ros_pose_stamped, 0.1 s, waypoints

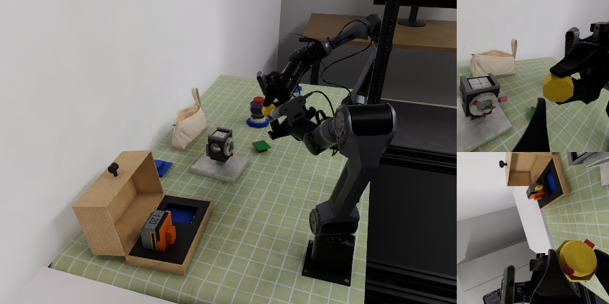R 238 -47 218, 23 90 -37, -29 -30 -91, 40. L 195 5 233, 65 -76 -3, -70 -62 36, 60. Camera 0 1059 745, 27 -81 -52, -95 -32 0
right_pose: {position: {x: 0.2375, y: -0.0470, z: 0.2181}, orientation: {x: -0.806, y: 0.190, z: -0.013, w: 0.560}}
right_gripper: {position: 0.0397}
left_pose: {position: {x: 0.1954, y: 0.0052, z: 0.2332}, orientation: {x: 0.698, y: -0.174, z: 0.568, w: 0.400}}
left_gripper: {position: 0.0602}

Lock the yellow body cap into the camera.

right_pose: {position: {x: 0.2279, y: -0.0423, z: 0.2302}, orientation: {x: -0.790, y: 0.183, z: -0.001, w: 0.585}}
right_gripper: {position: 0.0000}
left_pose: {position: {x: 0.1941, y: 0.0049, z: 0.2324}, orientation: {x: 0.695, y: -0.177, z: 0.571, w: 0.398}}
left_gripper: {position: 0.0593}
